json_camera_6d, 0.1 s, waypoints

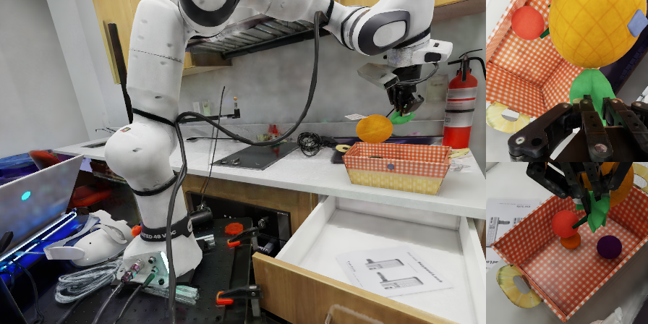R 476 -135 713, 31 76 57, -8 -58 81, 13. Camera 527, -12 -95 -28
{"arm": {"position": [0.476, -0.135, 0.713], "rotation": [-0.947, 0.297, 0.122, -0.076, -0.576, 0.814], "gripper": 0.013}}

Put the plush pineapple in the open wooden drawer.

{"arm": {"position": [0.429, -0.117, 0.685], "rotation": [-0.959, 0.283, 0.008, -0.145, -0.516, 0.844], "gripper": 0.000}}
